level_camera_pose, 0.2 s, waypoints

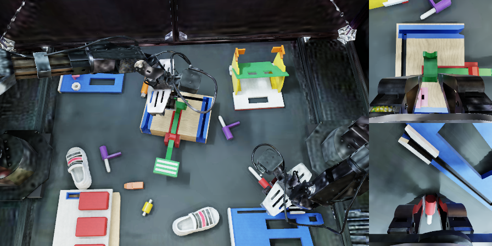R 226 820 148, -24 94 24, -75 -3 -66, 16. L -38 732 370, 35 93 -4, -17 2 -99, 19. Camera 837, -1 92 39, 100 1 0
R557705287476594524425497434016 L491683342535593496483502401019

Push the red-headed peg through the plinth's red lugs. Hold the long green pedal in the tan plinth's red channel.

R557705287476594524425497434000 L492682343537593496483503401000
